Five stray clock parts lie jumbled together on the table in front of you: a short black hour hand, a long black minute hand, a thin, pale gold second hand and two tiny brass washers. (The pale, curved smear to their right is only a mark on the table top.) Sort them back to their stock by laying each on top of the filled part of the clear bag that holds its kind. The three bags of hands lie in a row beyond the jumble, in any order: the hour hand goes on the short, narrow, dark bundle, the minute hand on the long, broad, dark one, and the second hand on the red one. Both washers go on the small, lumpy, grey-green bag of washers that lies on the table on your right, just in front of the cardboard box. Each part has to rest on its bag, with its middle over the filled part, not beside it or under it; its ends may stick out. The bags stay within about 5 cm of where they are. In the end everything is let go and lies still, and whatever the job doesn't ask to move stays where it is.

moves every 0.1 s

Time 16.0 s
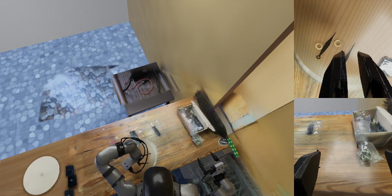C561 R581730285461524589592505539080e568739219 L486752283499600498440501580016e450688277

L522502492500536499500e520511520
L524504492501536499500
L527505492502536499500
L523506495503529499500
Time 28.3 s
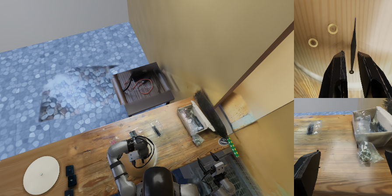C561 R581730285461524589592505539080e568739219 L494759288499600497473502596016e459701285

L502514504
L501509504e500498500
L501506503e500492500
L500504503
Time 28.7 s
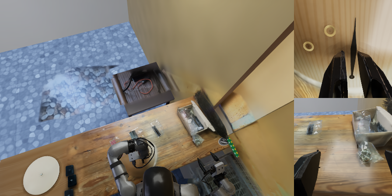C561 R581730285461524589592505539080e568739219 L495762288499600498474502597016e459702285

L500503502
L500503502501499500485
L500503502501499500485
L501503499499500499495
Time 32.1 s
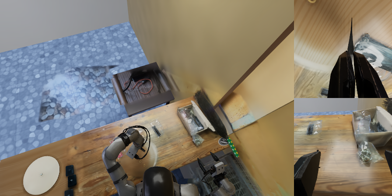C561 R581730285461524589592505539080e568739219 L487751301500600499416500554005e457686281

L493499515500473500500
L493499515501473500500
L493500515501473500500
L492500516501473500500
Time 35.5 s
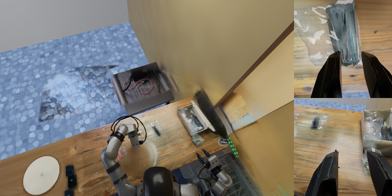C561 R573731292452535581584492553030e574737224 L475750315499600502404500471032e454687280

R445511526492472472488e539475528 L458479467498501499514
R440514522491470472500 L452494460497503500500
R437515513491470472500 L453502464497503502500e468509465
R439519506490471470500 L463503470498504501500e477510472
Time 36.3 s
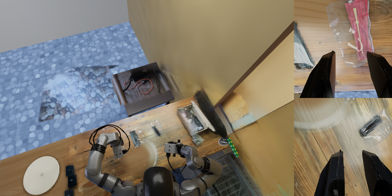C561 R527737299451582531506467594023e582712269 L454746302500600500404500471040e439687265

R454537465487478469500 L502500499
R459534464488479469500 L502500499
R461532457487481471500
R459528458490481472500
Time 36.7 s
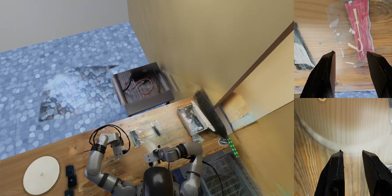C561 R509748285475597509467483593023e556699288 L455746302500600500404500471040e439687265

R467524465493486476500
R465518470496486481500
R474512480497491486500e448483487
R477507489500494492500e462480486
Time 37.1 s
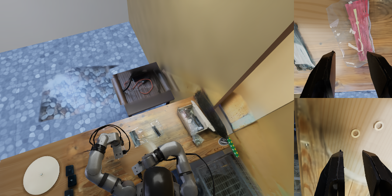C561 R498755274498600500448499586023e532695287 L455746301500600500404500472040e439687265

R487503498501499497500
R491501498
R496498501
R496497501
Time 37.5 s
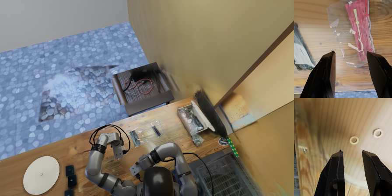C561 R497756273500600500448500585023e529693286 L455746301500600500404500472040e440687265

R496496501
R496496501
R496497501
R497498500
R498499500
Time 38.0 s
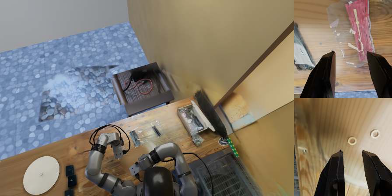C561 R496755274500600500448500586023e528693286 L455746301500600500404500472040e440687265

hold
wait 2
R498509500
R497518499
R497521501
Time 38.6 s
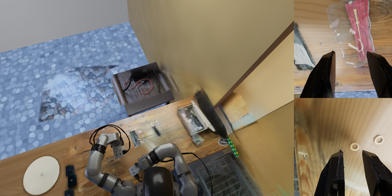C561 R495759272500600499448501585023e527694285 L455746301500600500404500472040e440687265

R498518504e496502498
R499513504e497496498
R501510501
R502506499
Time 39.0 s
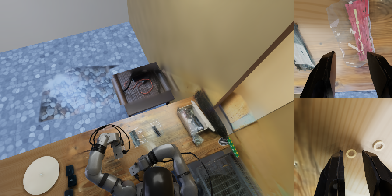C561 R494762274499600501448499585023e526694285 L455746301500600500404500472040e440687265

R502503499
R502503499499500499477
R502503499499500499477e499497499
R502503500499500499490
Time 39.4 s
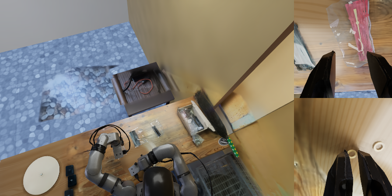C561 R494762274499600501448499585011e526694285 L455746301500600500404500472040e440687265

R502503500499500499489
R502503500499500499489
R502499500
R502495500
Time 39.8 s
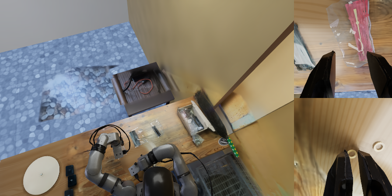C561 R494762274500600500448500585011e526692285 L455746301500600500404500472040e440687265

R502487500
R501479500
R501474499
R501473499
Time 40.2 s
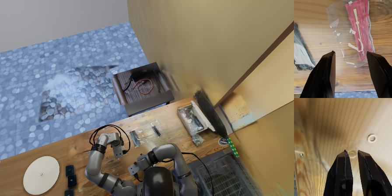C561 R494755274500600501448499585011e526688284 L455746301500600500404500472040e440687265

R501482499
R501492498e501489497
R501498499e500493498
hold
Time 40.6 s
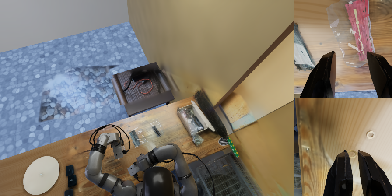C561 R494752273500600500447500585011e527684283 L455746301500600500404500472040e440687265

hold
R501499502
hold
hold
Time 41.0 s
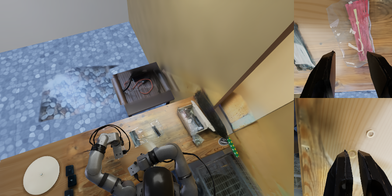C561 R495752274500600500448500585011e528684284 L455746301500600500404500472040e440687265

hold
hold
R516498507501504500508
R531497514501509500500
R550497519499516499500
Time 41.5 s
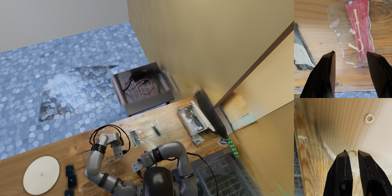C561 R501751278499600501455499589012e535683285 L455746301500600500404500472040e440687265

R559498521499521499500
R565498522499525498500
R565498521499527498500
R564497523499530498500
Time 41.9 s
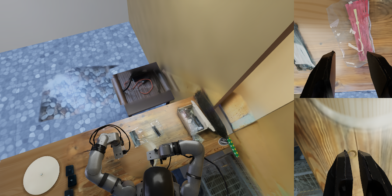C561 R524749287499600501489499599012e558682285 L455746301500600500404500472040e440687265

R561498523499531498500
R559498524500530498500
R559498526501531498500
R560499528501532499500
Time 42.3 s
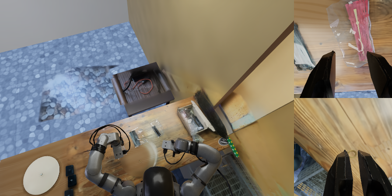C561 R545748294499600499529501596012e575683277 L455746301500600500404500472040e440687265

R562500530501532499500
R564500532501531499500
R565500533501529498500
R563501531501525498500
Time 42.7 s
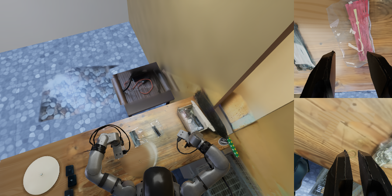C561 R567748304499600499562501578012e582683271 L455746301500600500404500472040e440687265

R558501528501520498500
R546501521501514498500
R536500517501509497500
R519500509500504498500
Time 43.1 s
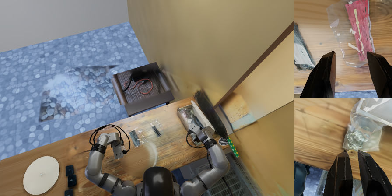C561 R581748310499600500575501567012e582685271 L455746301500600500404500472040e440687265

R510500505
R505500502
R503500502
R503500502
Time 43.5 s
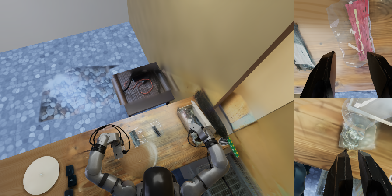C561 R583748310499600500575501566012e582685271 L455746301500600500404500472040e440687265

R502501502
R502500501
hold
hold
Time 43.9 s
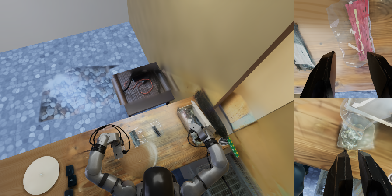C561 R583748310500600500575500566012e582685272 L455746301500600500404500472040e440687265

hold
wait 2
R498510504
R497521509
R496523509
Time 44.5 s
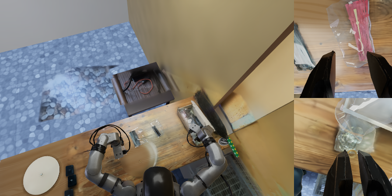C561 R584753312503600498575499567012e581688273 L455746301500600500404500472040e440687265

R494517507
R496510504
R496508502
R497504502
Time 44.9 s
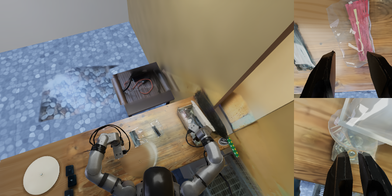C561 R583757313502600499575499566012e580690275 L455746301500600500404500472040e440687265

R496502501
R497500501
R497500500
R497500500
R497501500
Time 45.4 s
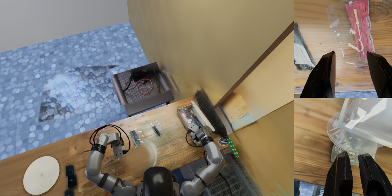C561 R583757313502600500575499566012e580690275 L455746301500600500404500472040e440687265

R497500500
R498500500
hold
hold
hold
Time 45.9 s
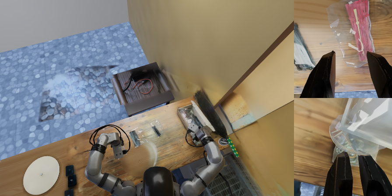C561 R583757313501600500575500566012e580690275 L455746301500600500404500472040e440687265

R500500500501500500514
R500500500501500500509
hold
hold
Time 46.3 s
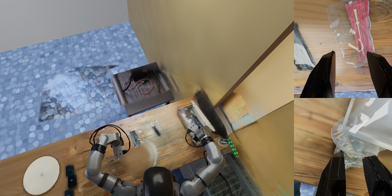C561 R582757313501600500575499566021e580690275 L455746301500600500404500472040e440687265

hold
hold
hold
R497488498
R494477497
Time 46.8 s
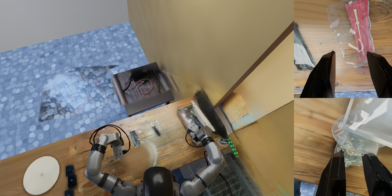C561 R582755313500600501575499566021e580689274 L455746301500600500404500472040e440687265

R474476489500497500500
R456483481499494499500
R439492473498486500500
R432496471499479500500
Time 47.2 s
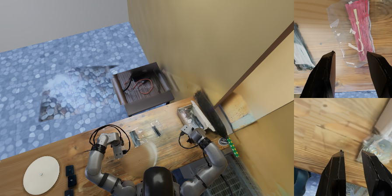C561 R567749308501600501568498573021e579685274 L455746301500600500404500472040e440687265

R427498470499471501500
R426498470499467501500
R430498471499465500500
R433498472499465501500
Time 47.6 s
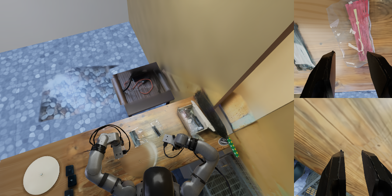C561 R542749299501600501535499594021e570685281 L455746301500600500404500472040e440687265

R436498473499465501500
R438498474500465500500
R436498474500465501500
R435499473500465501500
